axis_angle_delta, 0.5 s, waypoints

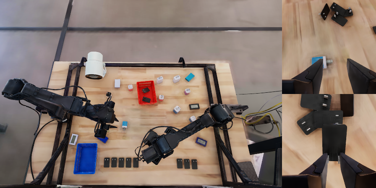R -167 -101 78, 16 -4 -99, 79 -59 15, 15. L -68 141 134, -13 -65 -75, -98 21 0, 29. Camera -302 15 1041, 41 -1 -91, 0 -100 1

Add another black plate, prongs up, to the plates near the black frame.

right position: -3.9 -3.3 -1.2; rotation: -0.15 0.05 0.99 68.2; gripper: 0.0
left rotation: 0.48 0.78 -0.40 0.1; gripper: 3.0
